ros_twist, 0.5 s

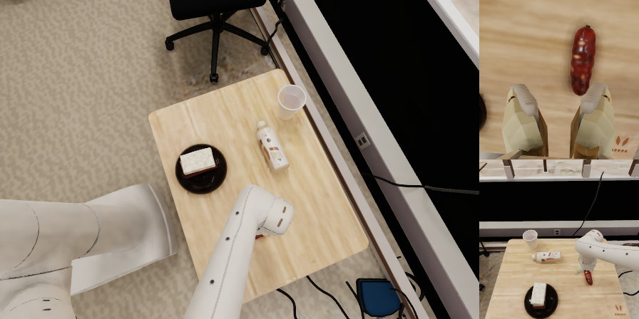R 502 -168 111, 1 0 -100, 12 -99 0, 81. Camera 443 -161 911, 10 24 -97, 93 -38 0

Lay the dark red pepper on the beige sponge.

twist: {linear: {x: 0.030, y: -0.063, z: -0.091}, angular: {x: 0.01, y: 0.01, z: 0.03}}
gripper: {position: 0.080}
